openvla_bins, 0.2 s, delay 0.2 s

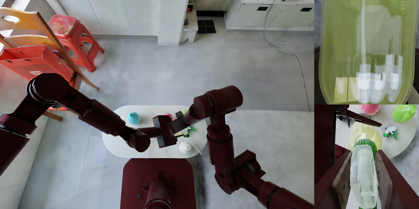R 111 101 585, -1 33 94, 90 -42 15, 18. L 113 129 668, 76 4 64, -23 -92 33, 62. Base. Head 0 70. Camera 977, 0 -34 -94

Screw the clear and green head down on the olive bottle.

128 127 128 128 124 117 0 129 127 128 126 128 126 78 128 128 128 128 128
